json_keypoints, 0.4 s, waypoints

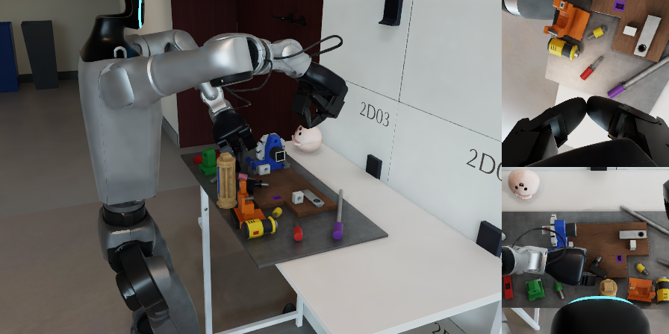R 332 -163 222, -23 -6 -97, 94 26 -24, 0, tips -13 83 122, -12 91 121, -50 44 58. L 264 61 62, 28 -14 -95, -42 -91 1, 38, tips 11 59 124, 12 106 131, 46 41 54. Camera -90 -920 514, 34 85 -40, 93 -37 1
{"right": {"points": [359.5, -155.6, 338.6, 322.8, -165.8, 224.4, 341.5, -160.5, 219.6], "thumb": [-12.8, 83.5, 121.8], "index": [-12.1, 91.3, 120.6], "middle": [-50.2, 43.9, 58.5]}, "left": {"points": [231.1, 78.0, 176.2, 252.0, 35.1, 62.3, 276.6, 87.8, 61.8], "thumb": [10.9, 59.3, 124.5], "index": [12.3, 105.7, 130.7], "middle": [46.0, 40.5, 54.1]}}

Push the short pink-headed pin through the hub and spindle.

{"right": {"points": [359.4, -155.5, 338.6, 322.8, -165.8, 224.4, 341.6, -160.6, 219.7], "thumb": [-12.7, 83.7, 121.6], "index": [-12.2, 91.4, 120.7], "middle": [-50.2, 43.9, 58.4]}, "left": {"points": [236.4, 79.5, 170.0, 257.6, 35.0, 56.1, 283.7, 93.5, 56.0]}}
